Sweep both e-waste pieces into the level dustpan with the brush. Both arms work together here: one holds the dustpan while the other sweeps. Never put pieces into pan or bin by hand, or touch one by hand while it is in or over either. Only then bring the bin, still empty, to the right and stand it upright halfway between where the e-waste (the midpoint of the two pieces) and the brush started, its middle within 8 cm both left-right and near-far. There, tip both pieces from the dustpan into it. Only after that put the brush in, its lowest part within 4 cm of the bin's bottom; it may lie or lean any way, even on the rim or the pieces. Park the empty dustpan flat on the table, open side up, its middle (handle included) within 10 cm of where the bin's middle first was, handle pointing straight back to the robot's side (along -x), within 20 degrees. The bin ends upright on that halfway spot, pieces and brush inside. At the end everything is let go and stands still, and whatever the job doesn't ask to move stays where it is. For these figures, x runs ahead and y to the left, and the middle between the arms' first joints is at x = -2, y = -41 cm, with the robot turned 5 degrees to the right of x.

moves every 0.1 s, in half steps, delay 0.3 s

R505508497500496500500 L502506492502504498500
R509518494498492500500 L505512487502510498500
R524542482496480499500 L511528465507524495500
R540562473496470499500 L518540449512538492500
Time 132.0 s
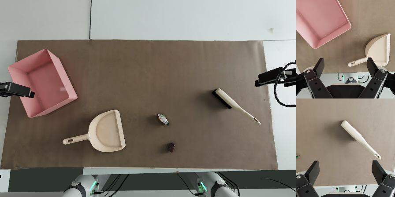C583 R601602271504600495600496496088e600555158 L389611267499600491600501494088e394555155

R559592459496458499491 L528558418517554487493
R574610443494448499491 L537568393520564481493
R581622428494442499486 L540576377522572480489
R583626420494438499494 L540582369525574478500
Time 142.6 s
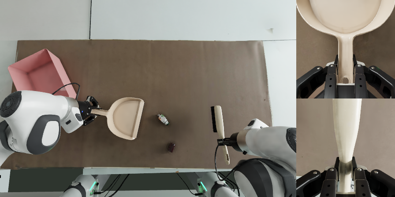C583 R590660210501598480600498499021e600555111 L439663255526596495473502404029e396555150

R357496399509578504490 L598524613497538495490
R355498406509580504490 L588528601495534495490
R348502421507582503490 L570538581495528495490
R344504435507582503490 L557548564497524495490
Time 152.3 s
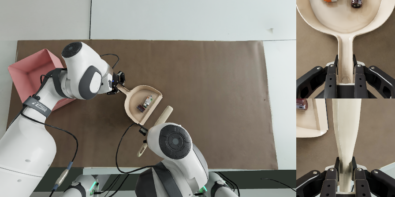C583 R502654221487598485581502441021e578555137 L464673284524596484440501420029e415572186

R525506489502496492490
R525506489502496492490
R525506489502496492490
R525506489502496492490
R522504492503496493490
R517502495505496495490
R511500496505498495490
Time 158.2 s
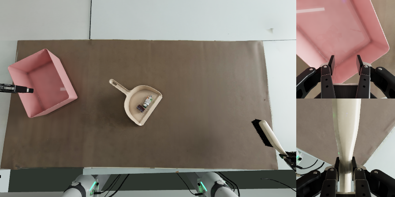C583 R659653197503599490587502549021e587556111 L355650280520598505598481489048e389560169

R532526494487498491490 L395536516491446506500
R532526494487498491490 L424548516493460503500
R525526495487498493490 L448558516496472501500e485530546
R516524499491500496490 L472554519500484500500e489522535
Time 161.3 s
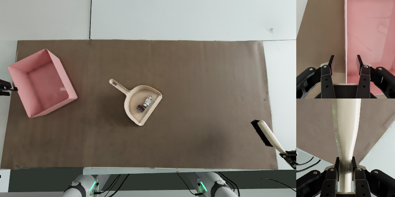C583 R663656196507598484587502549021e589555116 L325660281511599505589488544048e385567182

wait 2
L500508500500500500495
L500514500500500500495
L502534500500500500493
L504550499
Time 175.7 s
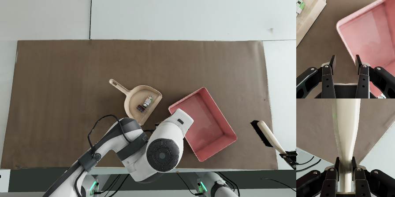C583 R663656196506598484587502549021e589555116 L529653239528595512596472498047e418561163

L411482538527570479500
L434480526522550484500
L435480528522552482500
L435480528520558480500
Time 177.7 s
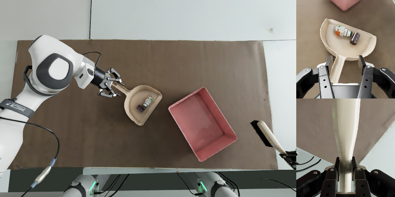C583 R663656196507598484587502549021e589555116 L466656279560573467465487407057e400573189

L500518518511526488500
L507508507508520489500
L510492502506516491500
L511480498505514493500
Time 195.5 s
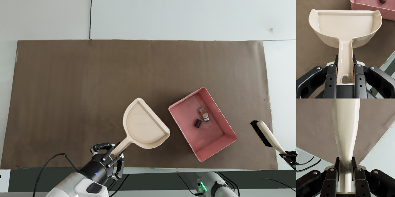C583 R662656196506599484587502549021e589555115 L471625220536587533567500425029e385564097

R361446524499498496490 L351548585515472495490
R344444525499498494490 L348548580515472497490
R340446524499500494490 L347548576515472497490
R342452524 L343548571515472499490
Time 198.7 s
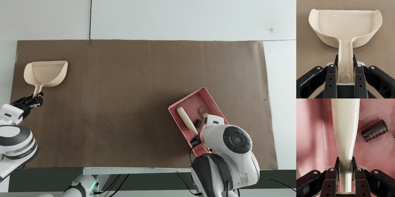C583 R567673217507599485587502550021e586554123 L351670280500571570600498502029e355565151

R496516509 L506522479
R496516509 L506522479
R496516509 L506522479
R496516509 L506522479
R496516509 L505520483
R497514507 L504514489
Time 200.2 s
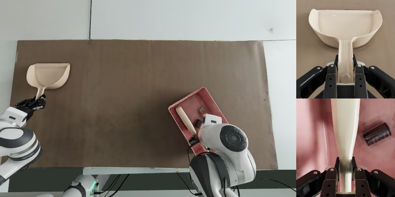C583 R566675217507599485587502550021e586553125 L351673278500571571600500500029e350568150

hold
hold
hold
hold
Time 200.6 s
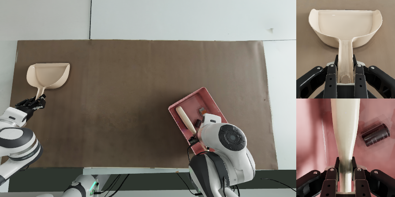C583 R566675218508599485586501550021e587553126 L352673278501570571600499500029e349568149

hold
R502502498498500500524 L498500500500500500540
R502502498498500500524 L498500500500500500540
R502502498498500500524 L498500500500500500540
R502500498500500500515 L500502500500500500536
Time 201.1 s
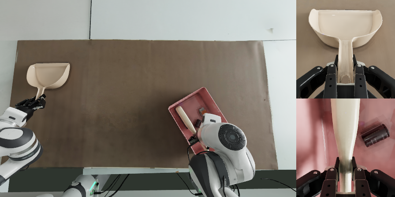C583 R566675218508599485586501550021e587553126 L352673278501570571600499500029e349568149

R500486500 L500490498502500498523
R500472502 L500480498504500499509
R500442502 L500448498513500498500
R500414498 L502420498519500498500
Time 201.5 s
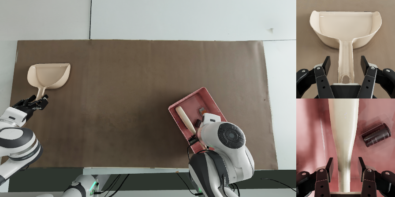C583 R566676218508598483587502550045e587553127 L351673278501570571600499500070e349568149

R505380497 L503404494523500498500
R507356493 L506400491523500496500
R508352489506498499500 L509414487521500496500
R507360485506496499500 L513428486517502495500
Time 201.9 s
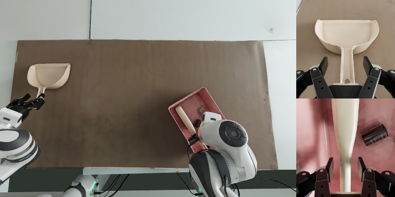C583 R565671219507598482587503550045e587553126 L350665279500565576600500500075e348568145

R505384483506494499500 L517454487513502496500e494506456
R505404483506492499500 L519474487509504498500
R503430482504492501500 L519494487
R503446482504494501500 L521508488497500493500
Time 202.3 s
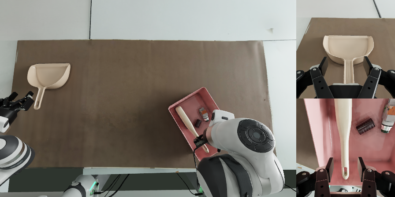C583 R565653220508598482588502548045e586554121 L349650280499556583600500501075e346569136

R503462482504494503500 L520510490497500493500
R504470480504494503500 L520512490495500493500
R504476480504494501500 L518514489495500493500
R504478480504494501500 L518514489495500493500
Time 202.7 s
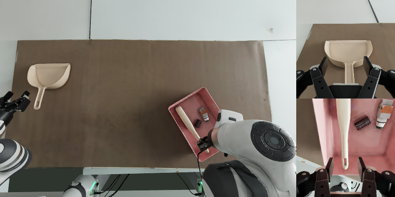C583 R565645220508598482588501548045e586555118 L349646279500552585600501500075e345570133

R504478480504492501500 L518516489495500493500
R504478480504492501500 L518516489495500493500
R502478480504494503500 L518516489495500493500
R502478480504494503500 L518516489495500493500
R502478480504494503500 L518516489495500493500
R502478480504494503500 L516514489495500495500
R502478480504494503500 L512510492
R500480482504494501500 L507508497
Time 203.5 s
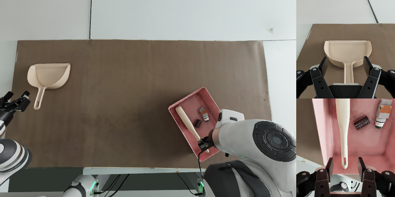C583 R566644220508598482588501548045e586555118 L349646279500552585600501500075e345570132

R499484484504496501500 L502506500
R496492487 L502506500
R498500491 L502506500
R499504494 L502506500
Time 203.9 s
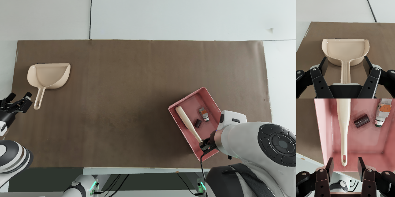C583 R566642219508598483587501550045e586555116 L351647278500553585600499500075e345570132

R499506494 L502506500
R499506494 L502506500
R499506494 L500506500
R499506496 L500506502
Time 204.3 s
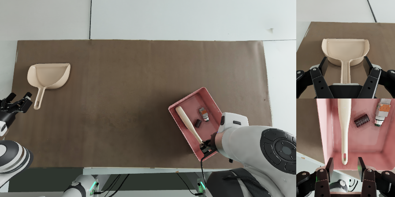C583 R566640219509598484586500550045e586555114 L351647278501553585600498500075e345570132

R498504498 L498504502
L498504502
L498504502
R496500501 L498504502
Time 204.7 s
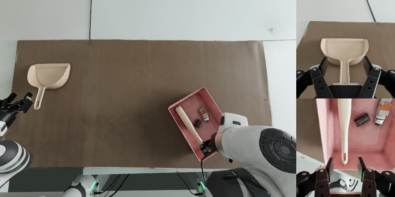C583 R566641218509598483586500550045e586556114 L352647278502553584600498500075e345570132

R496500501 L498504502
R496500501 L498504502
R496500501 L498504502
R496502501 L498504502
R496502501
hold
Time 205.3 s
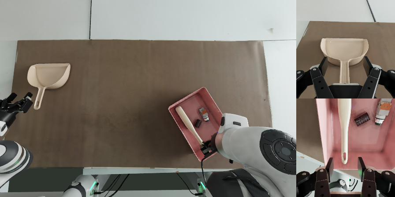C583 R566641218509598484586500551045e586556114 L352648278502554584600498500075e346570132

hold
hold
L500496502
L500496502
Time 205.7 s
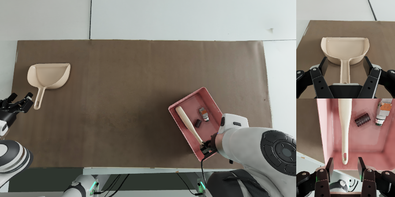C583 R566641218509598484586501550045e586556114 L352648278501554584600498500075e347569132

L500496502
L500496502
L500496502
L500496502
L500496502
L500496502
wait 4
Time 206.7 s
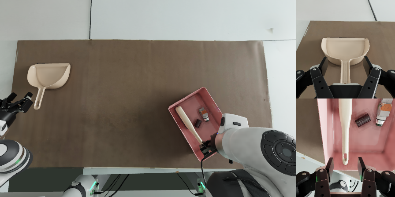C583 R566641218508598484586501550045e586556114 L351648278501554584600499500075e347569132

done
